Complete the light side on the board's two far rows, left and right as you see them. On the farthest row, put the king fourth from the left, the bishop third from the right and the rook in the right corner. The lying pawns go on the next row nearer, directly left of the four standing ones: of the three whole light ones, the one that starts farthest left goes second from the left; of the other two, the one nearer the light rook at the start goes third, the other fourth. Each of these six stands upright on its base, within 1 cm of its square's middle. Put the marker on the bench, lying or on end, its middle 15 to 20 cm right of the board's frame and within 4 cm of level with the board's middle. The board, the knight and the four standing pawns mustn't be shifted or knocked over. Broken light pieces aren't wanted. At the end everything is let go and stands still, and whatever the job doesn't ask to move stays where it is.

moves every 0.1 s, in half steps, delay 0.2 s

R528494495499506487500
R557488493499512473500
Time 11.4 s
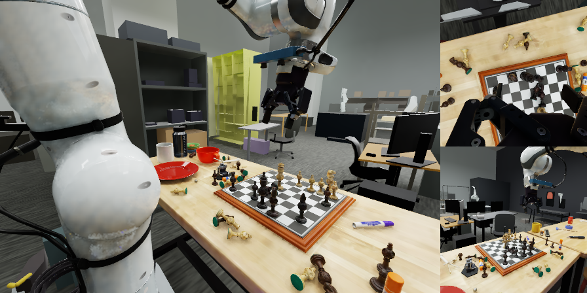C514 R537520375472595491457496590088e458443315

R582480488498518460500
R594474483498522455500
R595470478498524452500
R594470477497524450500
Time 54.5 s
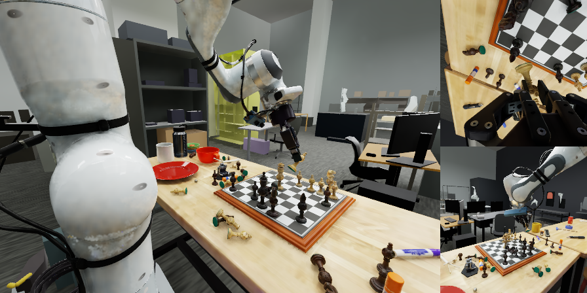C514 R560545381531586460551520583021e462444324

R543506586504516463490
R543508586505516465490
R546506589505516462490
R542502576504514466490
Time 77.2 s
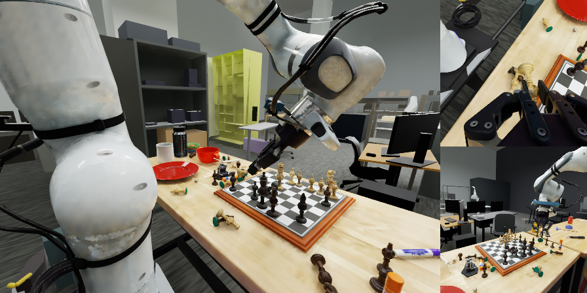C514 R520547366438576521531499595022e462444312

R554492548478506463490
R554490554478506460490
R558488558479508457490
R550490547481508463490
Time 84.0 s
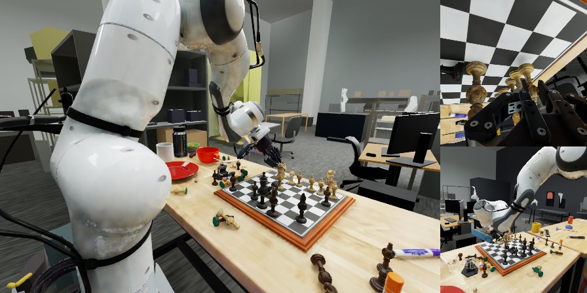C514 R568574433562577483548481586022e485460353

R503520500
R504516502
R503514500
R501510501
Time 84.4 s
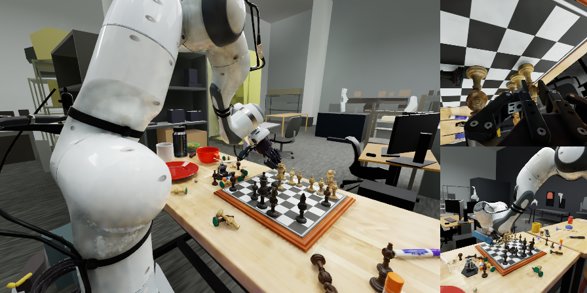C514 R568576433562577483548481586022e486461353

R501510501
R500508503
R501508501
R501508501
R501506501
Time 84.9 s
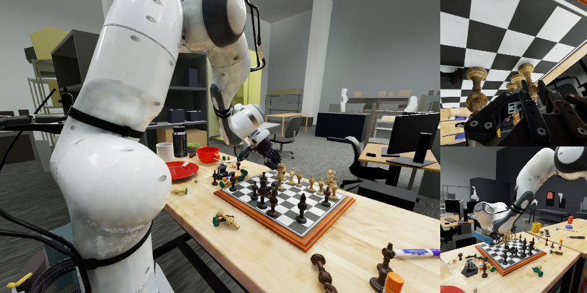C514 R568576433562577483548481586022e486461354

R501504501
hold
R501502501500500500524
R501502501500500500524
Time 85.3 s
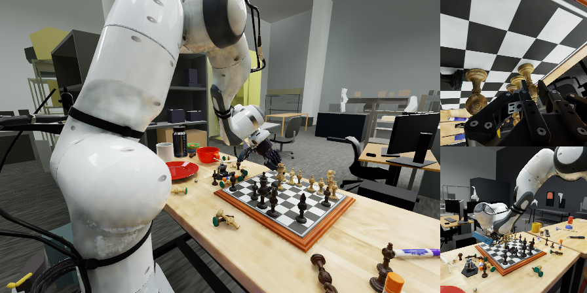C514 R569577433562577483547481586022e486461354

R501502501500500500524
R501500501500500500515
R501498501499500499506
R501496501
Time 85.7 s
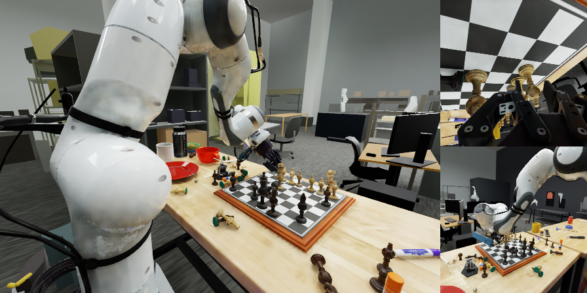C514 R568578433562577483547481586043e486461354

R501496501
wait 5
R494488500
R489476503
R477454502
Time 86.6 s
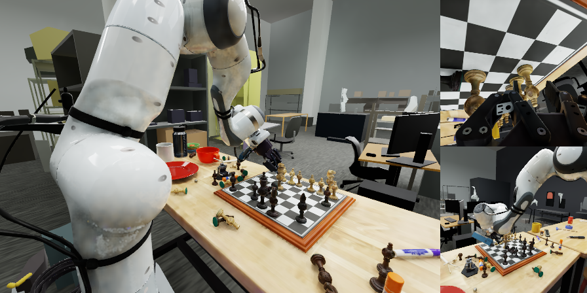C514 R569578434562577483547481586046e486461354

R466434502
R457394486503500511500
R447362470508500523500
R442358439513498534500
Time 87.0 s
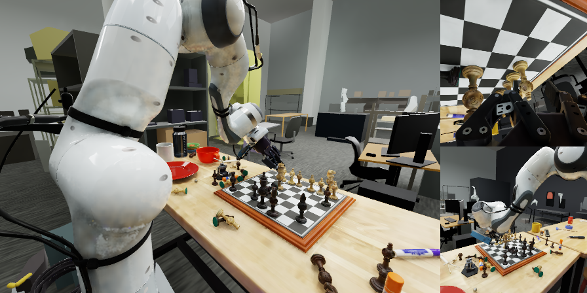C514 R568573436563576483547480586046e484460353

R439368409517496541500
R434406386517494544500
R431442384520492544500
R435468396520492539500
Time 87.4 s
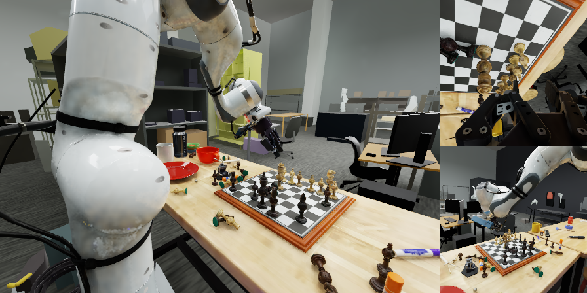C514 R563554432551585487551482584046e477452343

R435484399522494537500
R436490401523494539500
R446492414522494532500
R447490412525494535495
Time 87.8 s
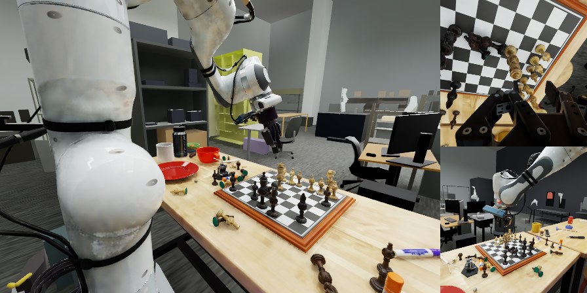C514 R555548418533594495553486584046e467446330

R444492409526494536495
R451494425522496532500
R446494419522496535500
R437494416523496539500
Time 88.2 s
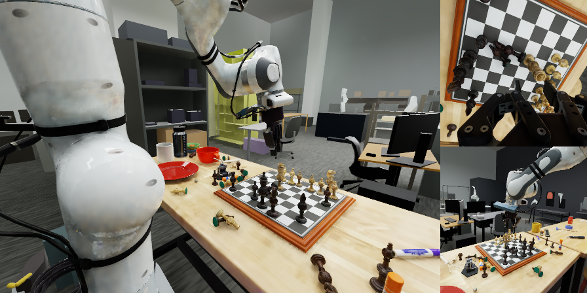C514 R550548407515599505554487583041e461444322

R444494432520496533500
R443492428525496535500
R437492428526496539500
R444492443522496532500
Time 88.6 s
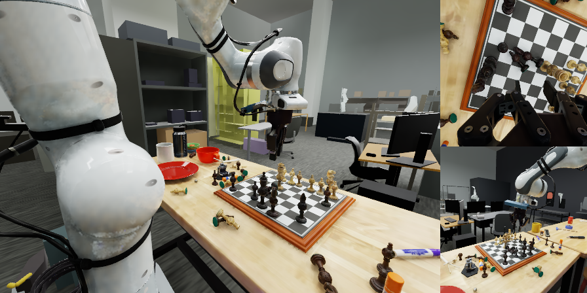C514 R546548396498599513556490583041e458444316

R444490438525496535495
R438490435527496538495
R445492448525498532500
R446492441526498533500
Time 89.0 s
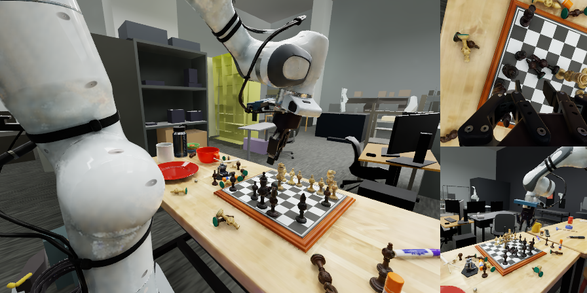C514 R540548386481596520556494583038e457443311

R444494435529498536500
R450492448526500530500
R452498441527500532500
R448502436527500535500
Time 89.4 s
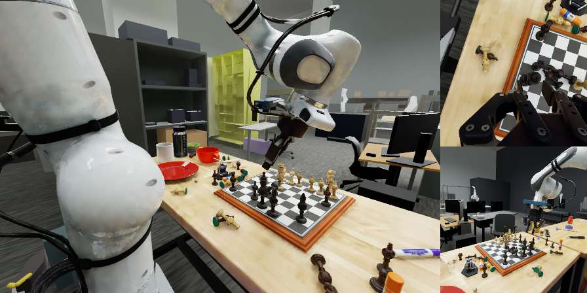C514 R535548378466590527556497583036e457444309

R452502444525500532500
R456516442526502533500
R459526442526502533500
R462532448525502532500
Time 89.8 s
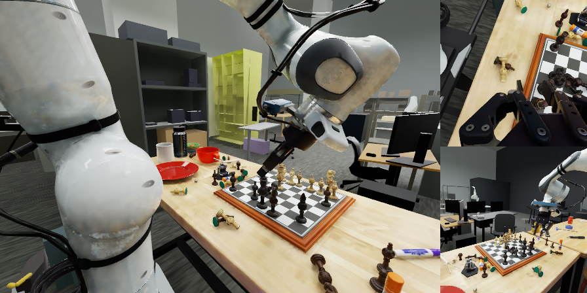C514 R529549367451580534556499583036e458444307

R470552460525502532500
R475568474525502532500
R483572485522502529500
R489582497518502525500
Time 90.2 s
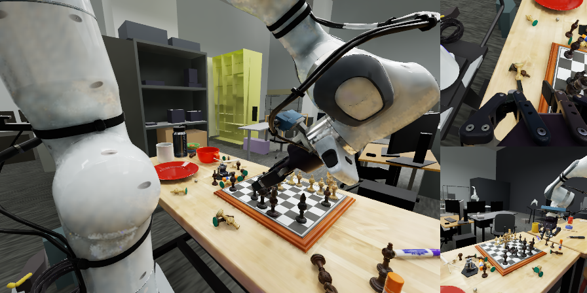C514 R523554357438567541555501583036e465444309

R497578506515502519500
R503568511514504515500
R507556513512504510500
R508544512513504507500
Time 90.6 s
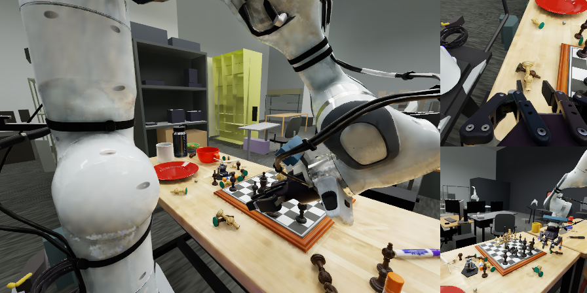C514 R519567355430557543554503584036e478447318

R510530513510504505500
R507520516510504502500
R504514518510506502500
R502510520510506499500
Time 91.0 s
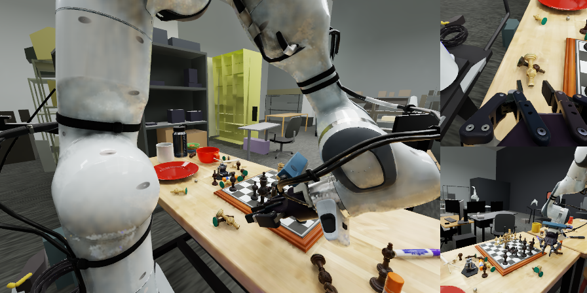C514 R519575354428554544554504584036e486450324

R499510520510506499500
R499512520509506497500
R497514520509506497500
R500512517507506499500
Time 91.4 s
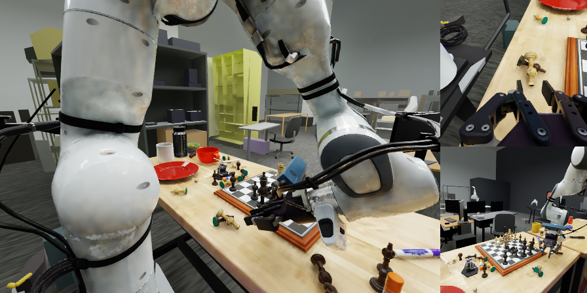C514 R518577355427553544553504585036e488451326

R501510516506508497500
R502508514507508496500
R505504514507508496500
R505504514507508496500
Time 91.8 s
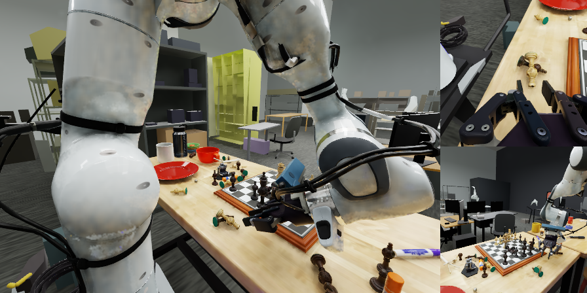C514 R517578356426552544553504585036e489452327

R505504514507508496500
R503504509506506497500
R498502504503504497500
hold
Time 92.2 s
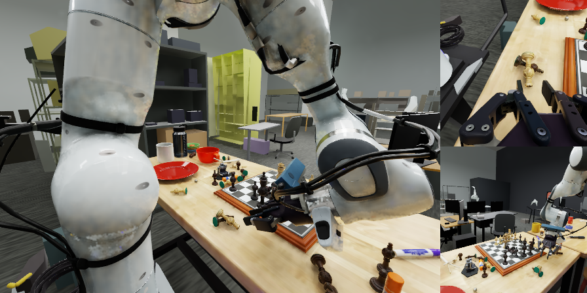C514 R518578357428552546555502584036e489452327

hold
R499496501
R499496501
R499496501
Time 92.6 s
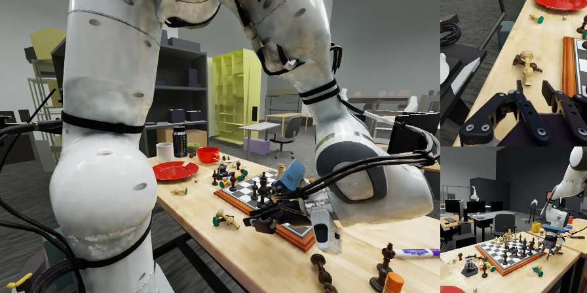C514 R518579357429552547556501583036e489452326

R499494501
R500494500
R500496500
hold
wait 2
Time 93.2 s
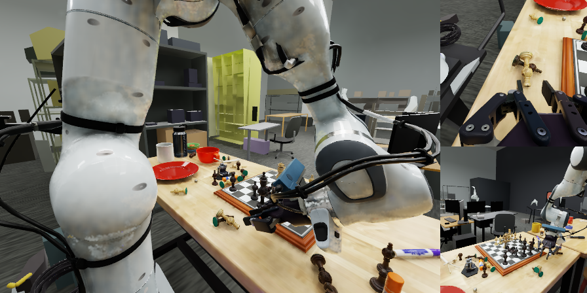C514 R518578358429552548556500583036e489452326

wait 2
R488516508
R477528516499500499500
R475530518
R473532520
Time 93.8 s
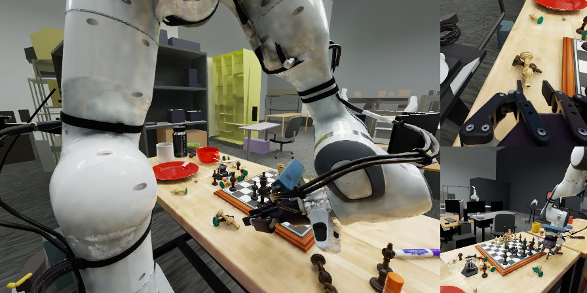C514 R518578358429552548556500583036e488451326

R475530521500498497500
R478528521
R485522517
R487520515
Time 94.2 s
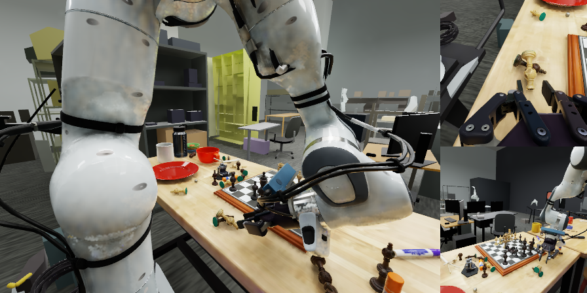C514 R514583360430553547556501583036e488451327

R490518515
R488520514
R490520512
R490522512
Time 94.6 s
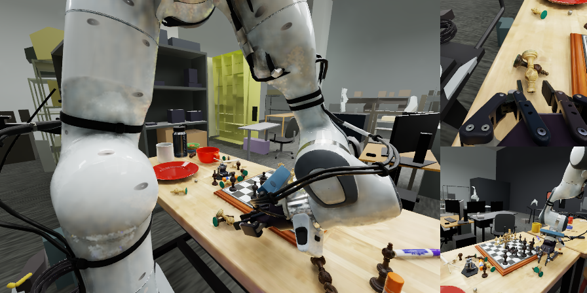C514 R512585361430554547556501583036e488452327

R490522512
R491520511
R494518508
R498516507
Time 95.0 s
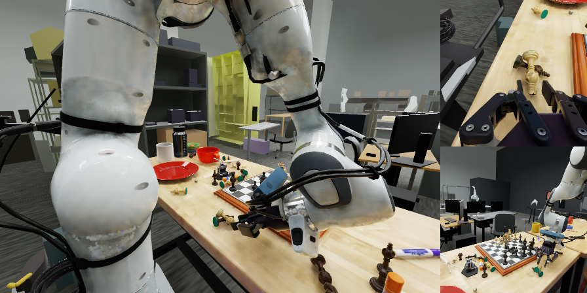C514 R510586362430554547556501583036e488452328

R500514506
R500514506
R500514506
R501510501
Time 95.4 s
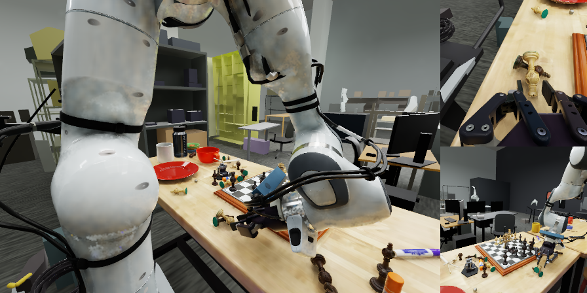C514 R510587363430554547556500583036e488452328

R504506502
R507502499
R510498499
R507496499
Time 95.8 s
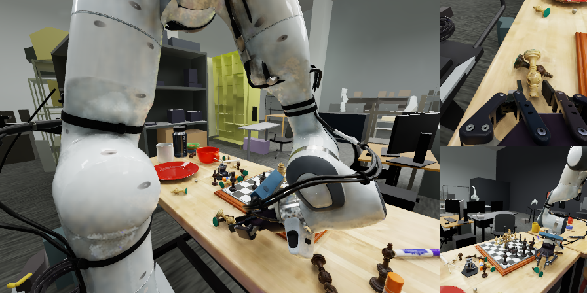C514 R509589363429553547555500583036e489453330

R503496500
R500496500
R497496500
R496496501
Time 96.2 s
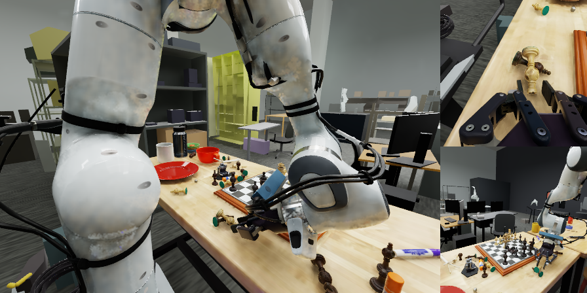C514 R510589363430554547555500583036e490453330

R496496501
R497496500
R497496500
R497496500
hold
R499498499500500500464
R500498500500500500464
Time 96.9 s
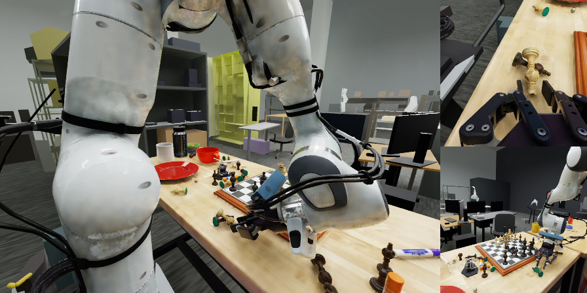C514 R510588363430554547555500583036e490453330

R500498500500500500468
R500498500500500500478
R500498500500500500485
R500498500500500500485
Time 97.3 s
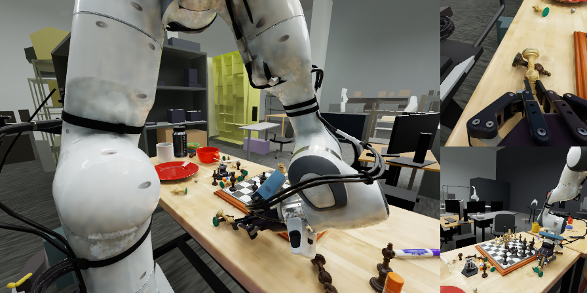C514 R510588363430553547555500583015e490453330

R500498500500500500485
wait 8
R500488500
R500476500
R501452499
R500432497
R499394493
R497362491
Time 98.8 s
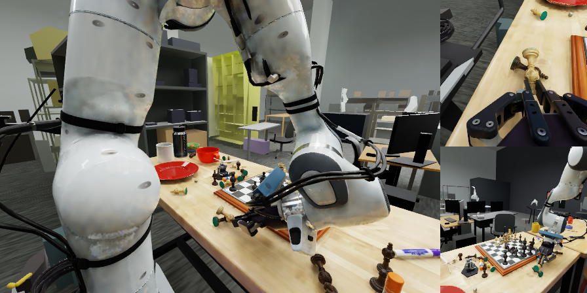C514 R510585364429552548555499583015e488452328

R509356497503494492490
R521360502512490486490
R541390508520484478490
R555418511526480475490
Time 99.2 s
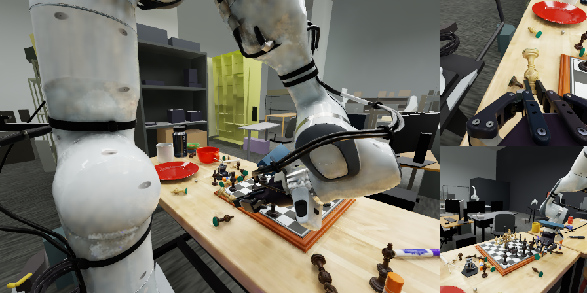C514 R511568365429552547554497584015e478447320

R563448512530474471490
R568466513533470471490
R567478516535468470490
R570484519535468470490
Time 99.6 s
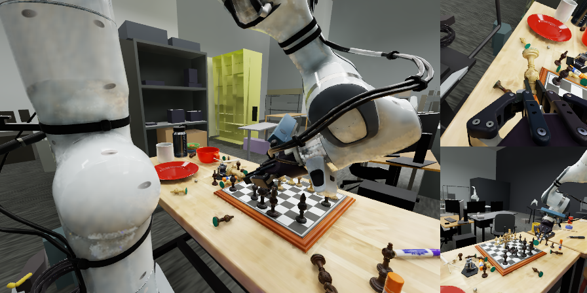C514 R519553368432554549545478587015e471445314

R572490523538468470490
R573492527538468470490
R571494532539468471490
R571496532539468471490
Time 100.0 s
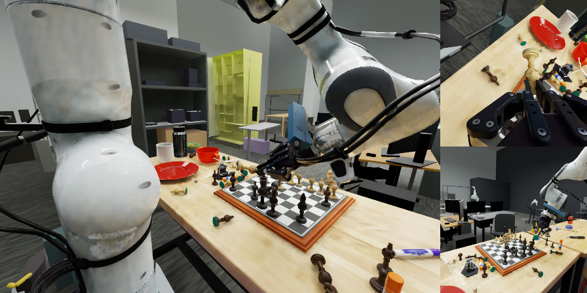C514 R527548370434557549527457586015e474446317

R571496532538468470490
R570498530538468470490
R568498532538468470490
R567498530539466469490
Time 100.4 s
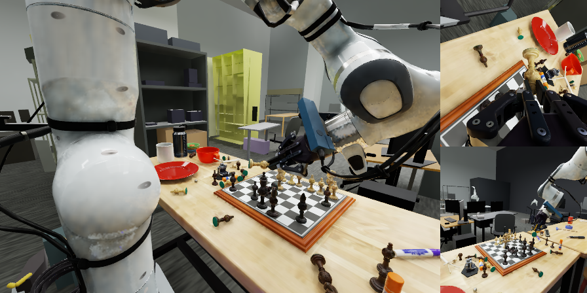C514 R535546372435558550508441580015e478447320

R567500530538466470490
R566500529538468470490
R566500529538468470490
R566500529538468470490
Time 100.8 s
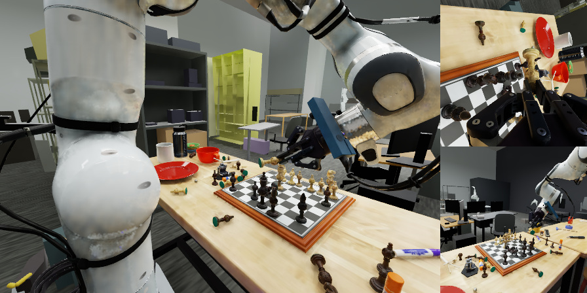C514 R544543376437559550483426566015e483449324

R566500529538468470490
R567500527536468468490
R567500527536466468490
R569500529536466468490
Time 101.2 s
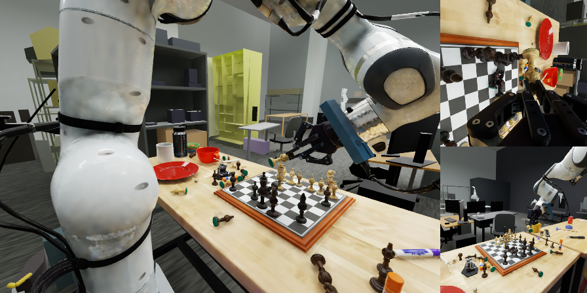C514 R552540379439561551462421548015e487451326

R567500530536466468490
R567500530536466468490
R569502529536466468490
R570500530538466467490
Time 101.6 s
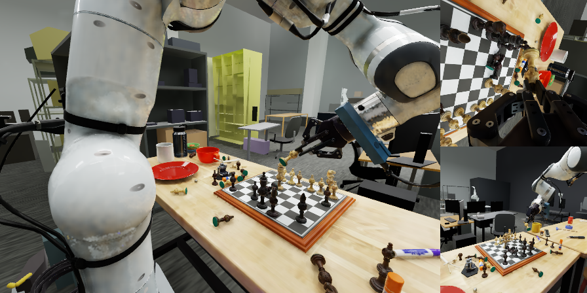C514 R559538382441562552442423527015e491453329

R570502530538466467490
R571502532538466467490
R571502532536464468490
R574502532536464468490
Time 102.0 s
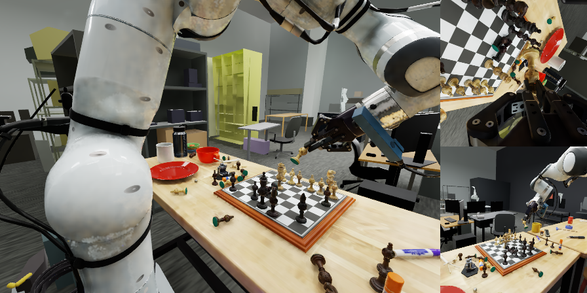C514 R567536385443563553427431504015e496456330

R576504533536464468490
R578506533535464467490
R581506533535464467490
R583506535536464466490
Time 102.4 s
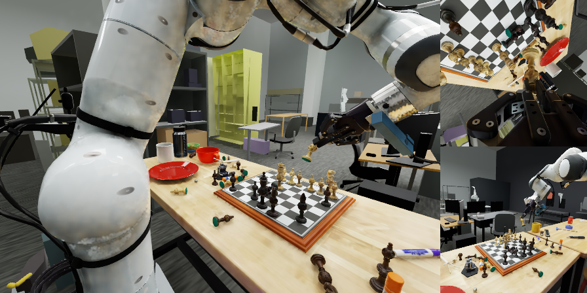C514 R575533388445564554418445482015e501460332

R587508536536464466490
R588510538536462466490
R594518538536462466490
R599524541536462466490
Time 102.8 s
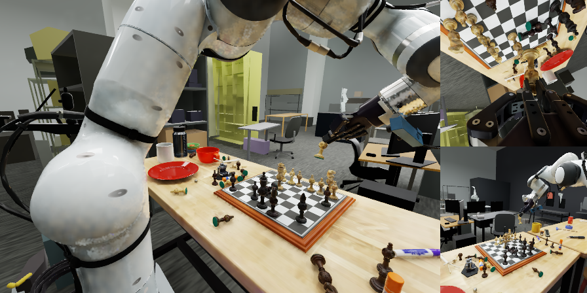C514 R585531392447565554415465461015e508466333

R594542538530466471490
R583554535526472478490
R570560530520478484490
R560556526519484488490
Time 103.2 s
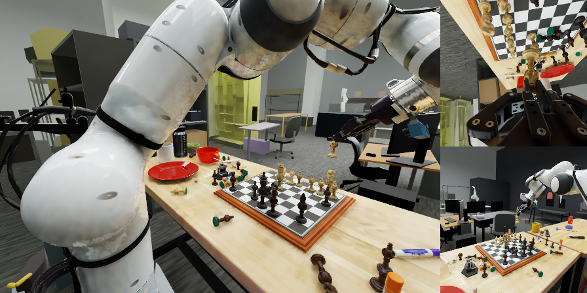C514 R595532395449566555418483445015e516474333

R552548523516486491490
R543538520514488492490
R536532518514490492490e538572500
R532528516513492493490e533564499
